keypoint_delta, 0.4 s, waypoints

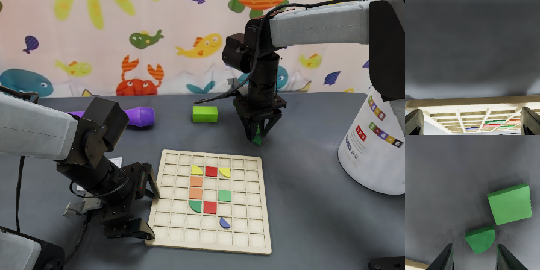R 159 495 513, 7 99 -14, 92 -1 40, 34. L -64 500 291, 53 84 2, 2 -4 100, 80. Camera 521, 5 70 71, 100 -6 0

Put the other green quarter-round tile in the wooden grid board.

R502510504504499503496499499 L494513489480515498475511489
